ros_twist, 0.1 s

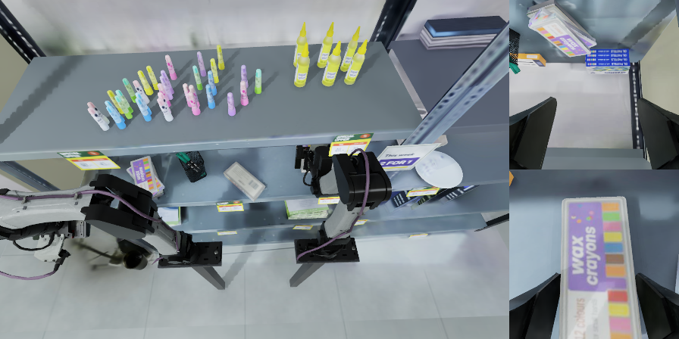R 371 -217 45, 93 1 -37, 1 -100 0, 80. L 102 515 228, 46 1 -89, -2 100 0, 87. Camera -199 15 880, 52 -1 -85, -3 -100 -1

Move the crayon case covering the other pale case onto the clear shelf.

right_twist: {linear: {x: 0.000, y: 0.002, z: -0.016}, angular: {x: 0.00, y: 0.03, z: -0.01}}
right_gripper: {position: 0.066}
left_twist: {linear: {x: 0.000, y: 0.000, z: 0.000}, angular: {x: 0.00, y: 0.00, z: 0.00}}
left_gripper: {position: 0.087}
